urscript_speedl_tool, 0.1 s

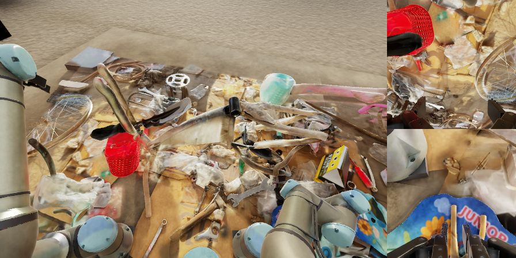R 450 894 211, -31 95 4, 21 2 98, 23. L -558 396 520, 1 89 46, -100 0 2, 88. Camera 960, 1 76 65, 100 -1 0

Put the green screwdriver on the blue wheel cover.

speedl(in_tool([0.006, 0.003, -0.043, 0.00, 0.00, 0.00]), a=5) # right
rq_move(189) # right
speedl(in_tool([0.000, 0.000, 0.000, 0.00, 0.00, 0.00]), a=5) # left
rq_move(0) # left
